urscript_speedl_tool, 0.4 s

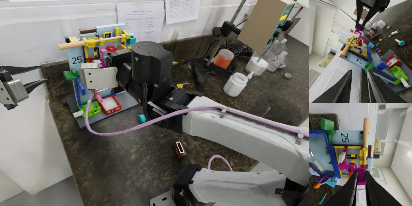R -68 289 395, -60 15 78, -10 -99 12, 13. L -226 331 337, 72 2 69, 37 83 -41, 28. Camera 597, 15 74 66, 98 -20 0

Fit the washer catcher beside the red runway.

speedl(in_tool([-0.001, 0.000, 0.000, 0.00, 0.00, 0.01]), a=5) # right
rq_move(255) # right
speedl(in_tool([0.000, 0.000, 0.000, 0.00, 0.00, 0.00]), a=5) # left
rq_move(176) # left
